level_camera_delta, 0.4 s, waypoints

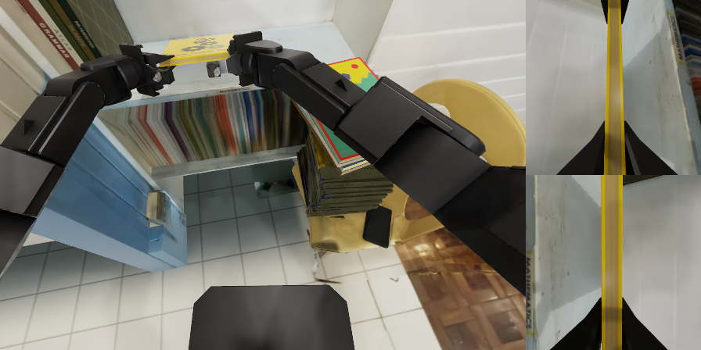R -77 347 540, -56 32 76, -6 -93 35, 15. L -223 346 513, 54 26 80, 6 94 -35, 15. Base. Camera 445, -1 87 50, 100 1 0

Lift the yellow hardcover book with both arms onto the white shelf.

R496506515502501500485 L495508515501498500485 B500500500
